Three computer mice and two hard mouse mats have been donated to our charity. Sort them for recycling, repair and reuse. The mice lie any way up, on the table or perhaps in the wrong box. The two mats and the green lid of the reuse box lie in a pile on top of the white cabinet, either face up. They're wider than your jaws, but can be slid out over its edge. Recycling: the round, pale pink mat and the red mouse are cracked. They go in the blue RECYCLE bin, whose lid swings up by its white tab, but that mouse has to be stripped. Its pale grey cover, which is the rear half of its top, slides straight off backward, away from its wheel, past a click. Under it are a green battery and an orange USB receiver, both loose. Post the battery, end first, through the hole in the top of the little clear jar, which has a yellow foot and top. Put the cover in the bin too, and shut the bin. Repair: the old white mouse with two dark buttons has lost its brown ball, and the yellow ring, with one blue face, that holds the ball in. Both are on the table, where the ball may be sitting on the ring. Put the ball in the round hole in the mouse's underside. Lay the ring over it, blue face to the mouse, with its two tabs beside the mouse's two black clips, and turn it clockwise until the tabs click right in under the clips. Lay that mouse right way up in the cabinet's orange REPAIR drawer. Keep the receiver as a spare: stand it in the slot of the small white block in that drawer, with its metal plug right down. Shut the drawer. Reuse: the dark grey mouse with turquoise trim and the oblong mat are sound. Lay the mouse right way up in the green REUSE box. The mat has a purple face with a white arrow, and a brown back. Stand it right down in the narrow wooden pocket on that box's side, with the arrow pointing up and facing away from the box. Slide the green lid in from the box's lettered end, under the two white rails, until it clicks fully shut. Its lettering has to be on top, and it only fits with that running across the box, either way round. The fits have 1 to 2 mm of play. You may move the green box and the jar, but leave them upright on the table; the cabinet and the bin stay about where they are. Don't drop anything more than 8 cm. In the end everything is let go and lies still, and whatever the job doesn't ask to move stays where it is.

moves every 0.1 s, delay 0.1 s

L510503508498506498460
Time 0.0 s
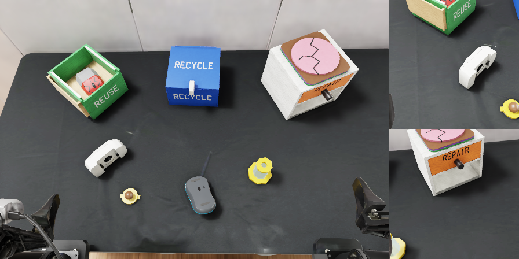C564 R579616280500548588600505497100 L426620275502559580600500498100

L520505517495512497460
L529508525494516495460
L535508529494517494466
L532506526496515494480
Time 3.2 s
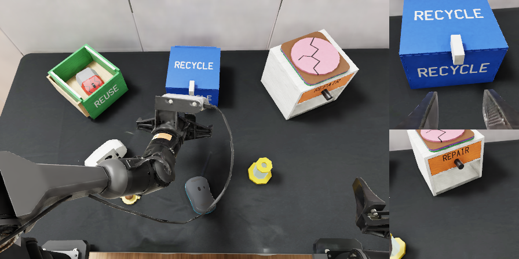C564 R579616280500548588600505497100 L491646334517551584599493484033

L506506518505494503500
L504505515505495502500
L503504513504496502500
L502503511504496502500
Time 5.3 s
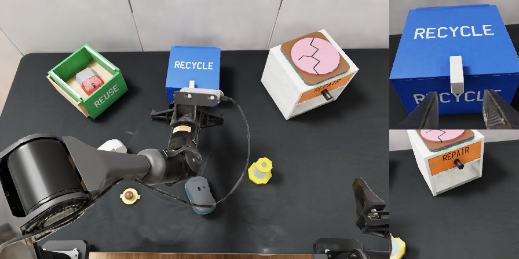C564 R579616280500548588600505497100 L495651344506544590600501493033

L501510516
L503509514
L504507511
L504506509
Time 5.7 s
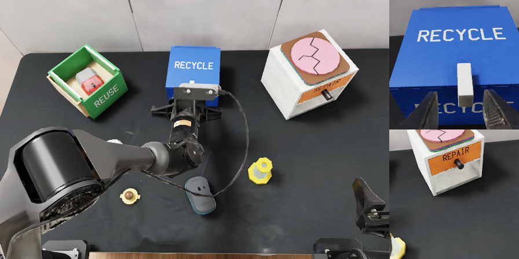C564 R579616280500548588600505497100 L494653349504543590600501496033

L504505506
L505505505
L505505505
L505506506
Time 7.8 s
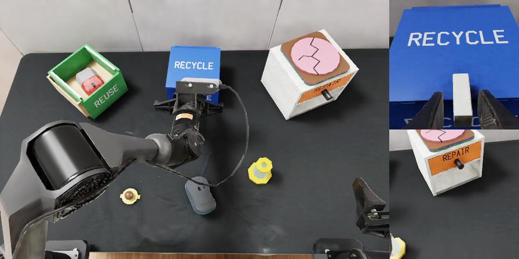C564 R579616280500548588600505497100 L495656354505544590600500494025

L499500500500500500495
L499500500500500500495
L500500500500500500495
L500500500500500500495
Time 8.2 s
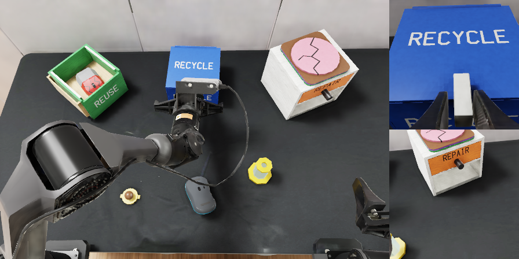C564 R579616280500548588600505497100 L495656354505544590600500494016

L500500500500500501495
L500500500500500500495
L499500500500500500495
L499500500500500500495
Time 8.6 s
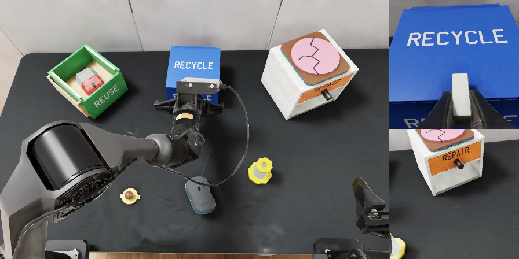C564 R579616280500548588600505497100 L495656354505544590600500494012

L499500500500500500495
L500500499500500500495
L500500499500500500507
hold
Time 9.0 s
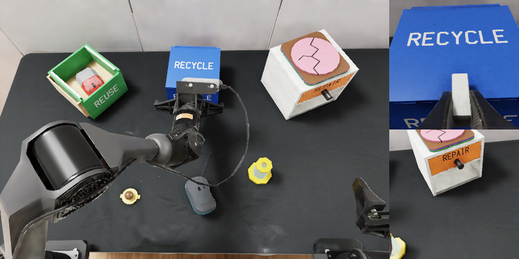C564 R579616280500548588600505497100 L495656354505544590600500494012

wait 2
L499486500501499500500
L499472500503499500500
L499460503505500500500
L499451508507500499500
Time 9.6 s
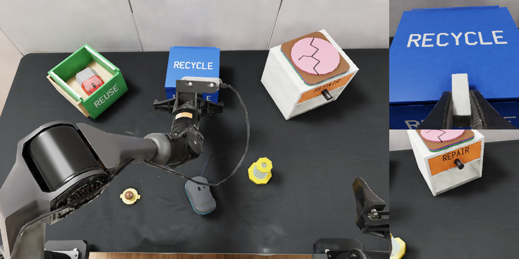C564 R579616280500548588600505497100 L495654354505544590600500494012

L500448514508500499500
L501447519509500499500
L502446524509500499500
L502446528509500499500
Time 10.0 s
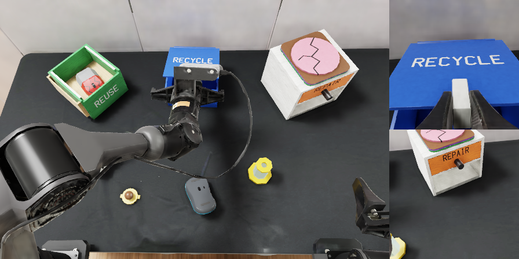C564 R579616280500548588600505497100 L495643357505540592600500494012

L502449532509500499500
L502453533508500499500
L502458535508500499500
L502462537508500500500
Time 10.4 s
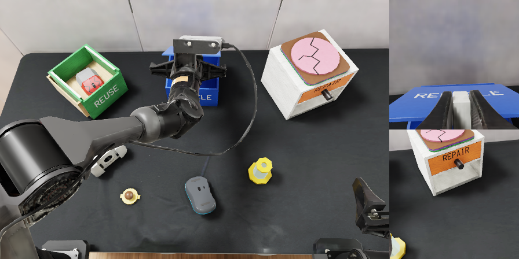C564 R579616280500548588600505497100 L496629368505532594600500494012

L502468539508500500500
L502472540507500500500
L502477541507500500500
L502481542507501500500
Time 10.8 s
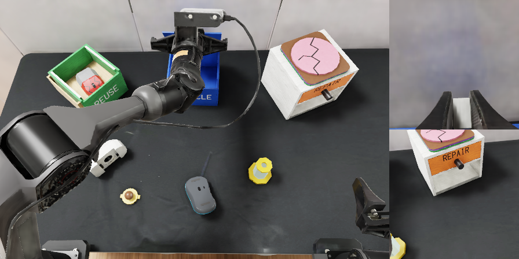C564 R579616280500548588600505497100 L497621380505526597600500495012

L503486541506501500500
L502490537505501500500
L502493530504501500500
L502496524504501500500
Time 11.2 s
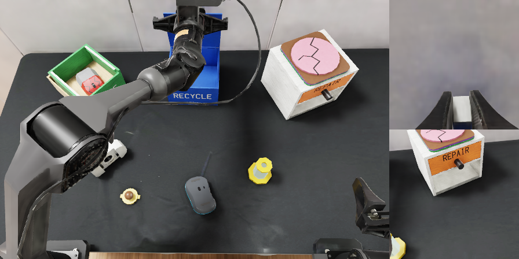C564 R579616280500548588600505497100 L497619392505520598600500495012

L502497520503501500500
L501498518
L501498513502501500500
L501498511
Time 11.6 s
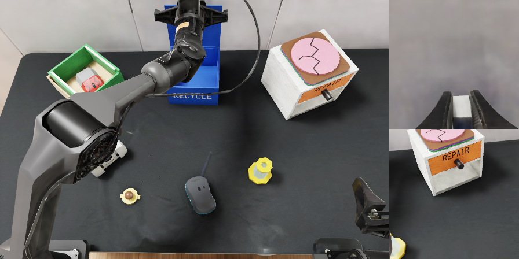C564 R579616280500548588600505497100 L498619397505518598600500495012

L501499511
L501499512502501500500
L501499511
L501500511
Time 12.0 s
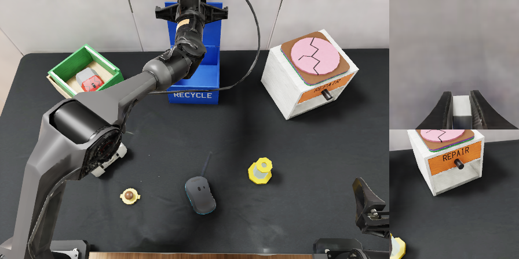C564 R579616280500548588600505497100 L498619400505517599600500495012

L500500509
L500500506
L500500504
L499500504
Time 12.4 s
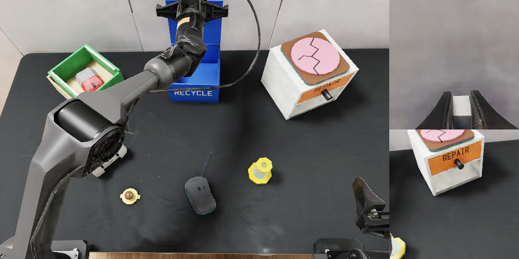C564 R579616280500548588600505497100 L498619401505516599600500495012

L499500504
L500500504
L499501503
L499500502
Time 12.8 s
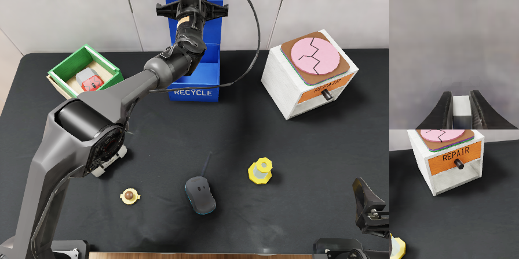C564 R579616280500548588600505497100 L498619402505516599600500495012

hold
hold
hold
hold
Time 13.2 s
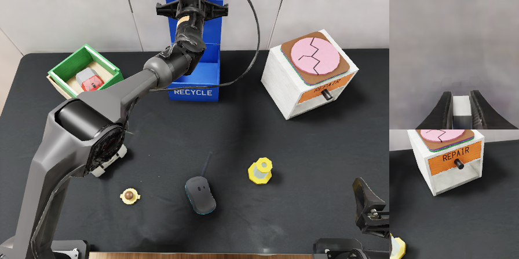C564 R579616280500548588600505497100 L498619402506516599600500494012

R500501507496502505500 L499500500501500500540
R500501514492504510500 L499501500501500500540
R500501522489507515500 L501500499501500500540
R500497527489509517500 L504500497500501500523
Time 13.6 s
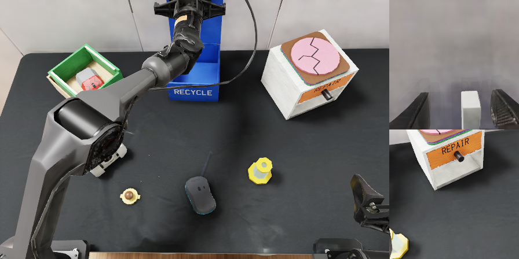C564 R579618283499554584599511494100 L497620403505515599600500495051

R500496530489511518500 L503498482500500500509
R499496531489512517500 L502496467
R500496523493509512500 L502493470
R499497524494509512500 L498491470499504496500
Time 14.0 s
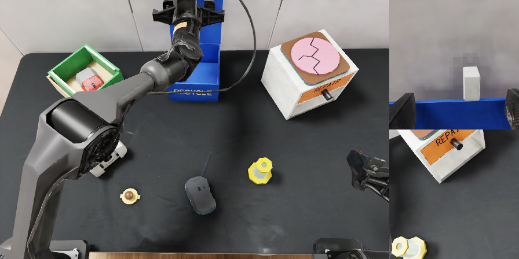C564 R579618292497567574593528478100 L497622397505518598600501495067

R499498528493511514500 L490490468497506493500
R500499535491515516500 L481492473492509489500
R500499538491516517500 L477495481489511486500
R500500540491517516500 L471500489486511485500
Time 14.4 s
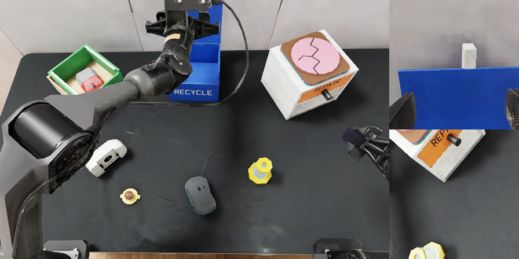C564 R578619300495574567585538464100 L493621388513523596599493489067

R501501541492517515500 L468503491484510486500
R500503543492518515500 L467505490481508488500
R500503545493518515500 L466506489480507489500
R499504546494519515500 L465506488479504492500
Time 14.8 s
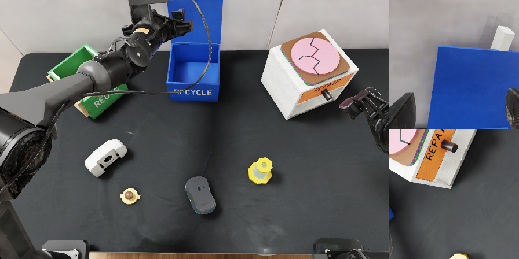C564 R578621314494582557566546441100 L480624385527541587595473483067

R499505547495519515500 L463508488478502493500
R499504534497514511500 L475505490485500497500
R498504533498513509500 L475504491485498498500
R499506537497514510500 L474501492485496499500
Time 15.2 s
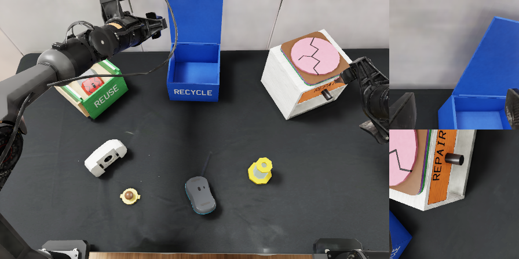C564 R578624325493585552550548428100 L469628382530556577593465489067

R499505534498513509500 L477497493488496499500
R499508536498513508500 L475497494489494500500
R499510539499514509500 L475498494489493501500
R498511540499514509500 L475498493488493501500
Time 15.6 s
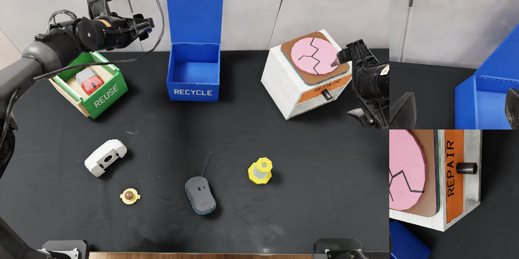C564 R577628335493587550534549420100 L461630380526568568593464500067

R498515540499512508500 L475499493489492501500
R497518539500511507500 L476500494490491502500
R497521540500510506500 L477501494490490502500
R497516530501508504500 L483499496493493502500
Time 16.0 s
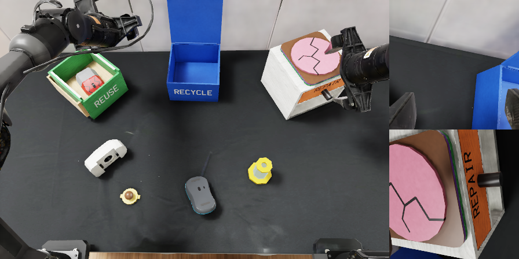C564 R577635349492587548516549414100 L452631377517578560594468515067

R498507518502504502500 L479504495491490502500
R499500509 L473508493488487503500
R501498505 L467512492485483505500
R501498504 L465513491485482506500
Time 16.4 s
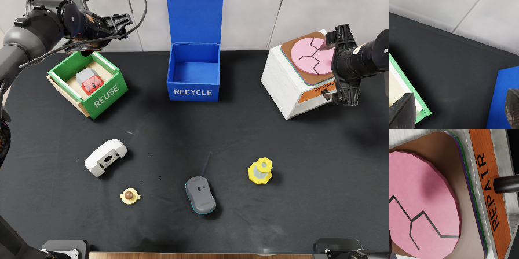C564 R576638352492587549512549414100 L444633375507586551592474531067

R500498504 L466514490486481507500
R500498504 L466514490486481507500
R500499503 L468516490487481507500
R501499502 L470516491489482506500
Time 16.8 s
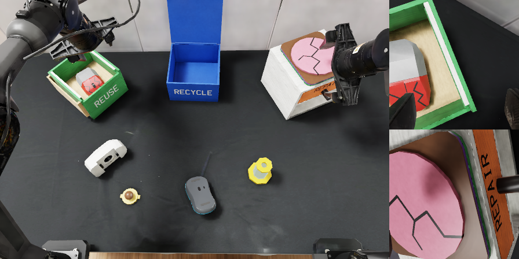C564 R576637353492587549512550414100 L435638372492592538586486550067

L478512493492486505500
L484511495494489504500
L488511496495492503500
L490510497496493502500
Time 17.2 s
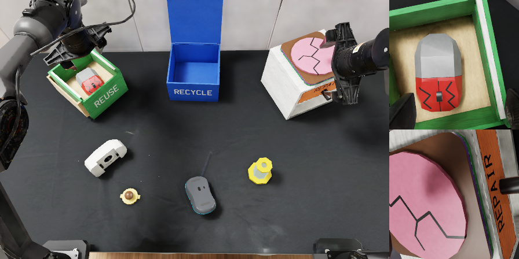C564 R576637353492586550512550414100 L428643370482595527577497563067

L491509498496495501500
L493507498497495501500
L493506498497496501500
L494506498497496501500
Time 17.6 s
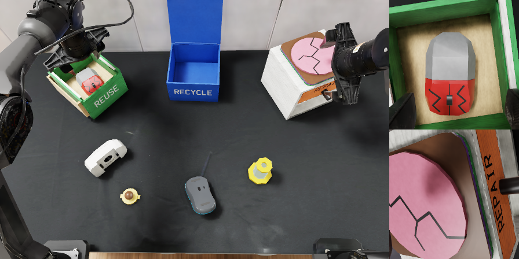C564 R576637353493586550512550414100 L425646369479595522574500567067

L494506499497496502500
L495505499498496501500
L496502499
L498500499
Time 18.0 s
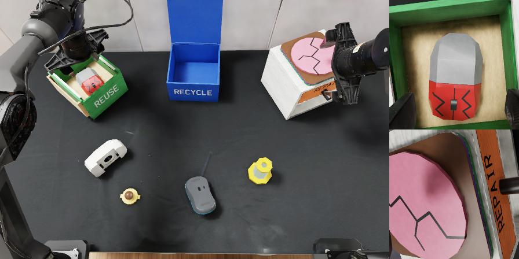C564 R576637353493586550512550414100 L424648369478596519571503570067

hold
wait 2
R499509505
R498516509
R497519511500500501500
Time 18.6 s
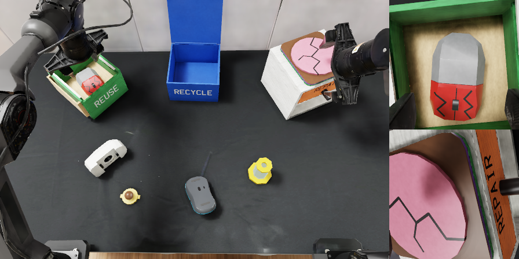C564 R576638354493587549512550414100 L424648369478596519571503571067

R498513508
R497511505
R497511503
R497511502
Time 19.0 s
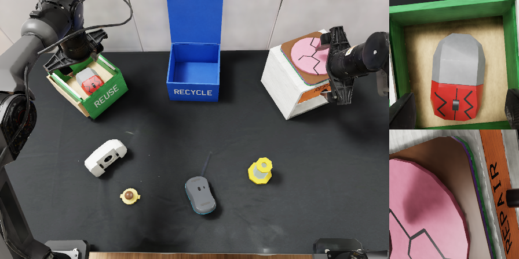C564 R576643357493587550512550414100 L423648369477596519571503571067

R497510500
R497511498
R497512498
R497513497
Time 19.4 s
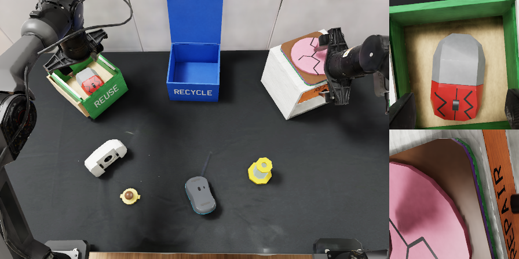C564 R576645358493586550512551415100 L423648369477596519571503571067

R498513497
R498509497
R498506497
R498505497
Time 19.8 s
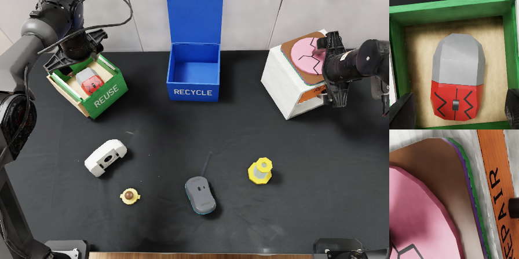C564 R576647358493586551513551415100 L423648369477596519571503571067

R498505497
R498505497
R498505497
R498505497
R499505497
R499504496
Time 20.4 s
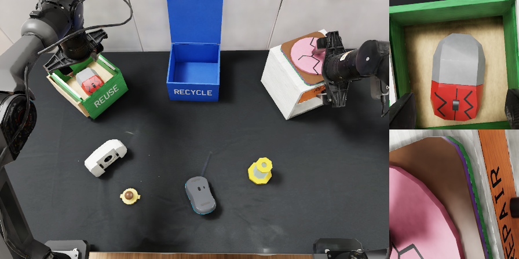C564 R576647358492586551512552415100 L423648369477596519571503571067

R499504496
R499504496
R500504496
R499504497
R499503497
R500503497
R499503497
R499503497
R500502498
R500502498
R500502498
R500502498
R500502498
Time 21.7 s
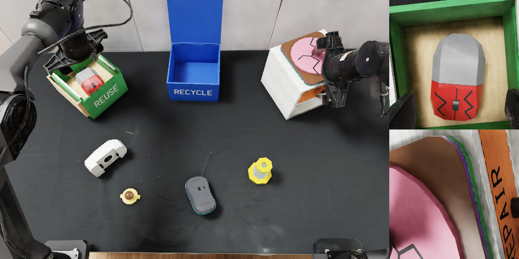C564 R576648358492585552512552416100 L423648369477596519571503571067

R500502499
R500502499
R500502499
R500501499
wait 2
R500503499
R499504499
R500504499
R500504499
R500504499
R500504499
R503504492
R506504485
R508504481
R508503481
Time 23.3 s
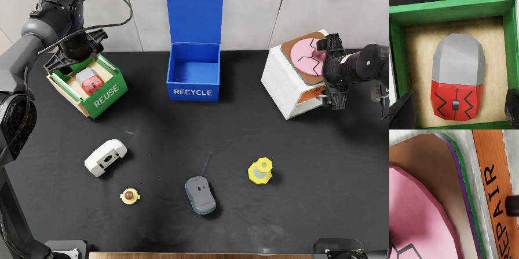C564 R576648356491585552513553416100 L423648369477596519571503571067

R509503483
R508504487497502500500
R508504489497502500500
R508504489498502500500
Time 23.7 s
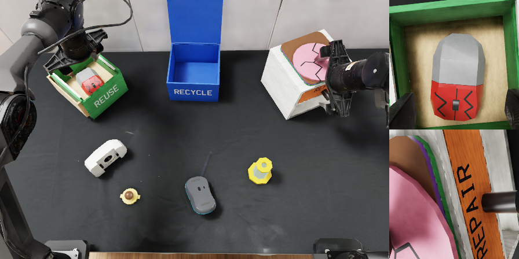C564 R576648353491585552513553416100 L423648369477596519571503571067

R509504487
R509503487
R509503488
R508503490
